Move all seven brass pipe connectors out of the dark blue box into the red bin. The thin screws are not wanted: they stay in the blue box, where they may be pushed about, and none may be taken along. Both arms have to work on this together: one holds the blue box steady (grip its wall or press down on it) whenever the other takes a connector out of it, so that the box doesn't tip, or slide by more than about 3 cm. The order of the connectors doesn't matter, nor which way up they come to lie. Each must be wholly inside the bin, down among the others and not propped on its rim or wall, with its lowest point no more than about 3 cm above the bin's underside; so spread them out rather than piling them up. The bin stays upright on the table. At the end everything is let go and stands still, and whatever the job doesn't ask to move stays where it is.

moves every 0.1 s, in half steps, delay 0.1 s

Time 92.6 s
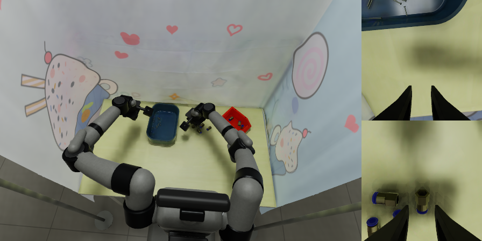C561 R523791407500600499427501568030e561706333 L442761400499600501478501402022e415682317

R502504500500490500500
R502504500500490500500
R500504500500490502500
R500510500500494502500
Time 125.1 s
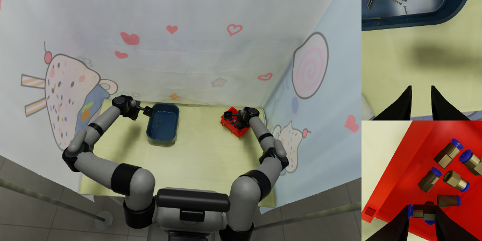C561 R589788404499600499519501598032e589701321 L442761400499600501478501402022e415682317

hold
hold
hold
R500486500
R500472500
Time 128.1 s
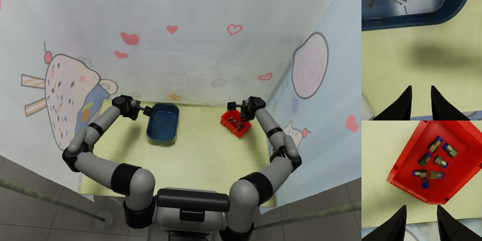C561 R589766405499600500518500598036e594689318 L442761400499600501478501402022e415682317

hold
hold
hold
hold
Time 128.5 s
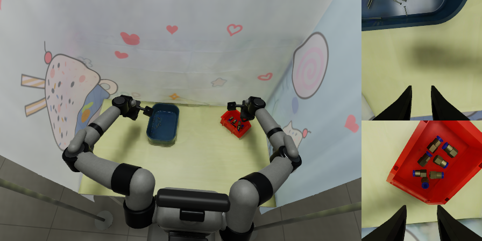C561 R589766405499600500518500598036e594689318 L442761400499600501478501402022e415682317

done
